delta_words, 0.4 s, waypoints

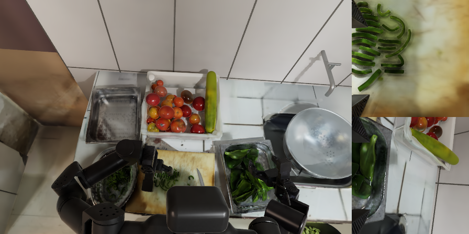R 409 1036 349, -15 56 82, 98 -2 19, 103. L -64 1180 306, 13 99 -2, -98 14 11, 103. Camera 1186, 1 88 48, 100 -2 0

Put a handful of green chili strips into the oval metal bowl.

L right 63 down 1 near 7 tipaway 0
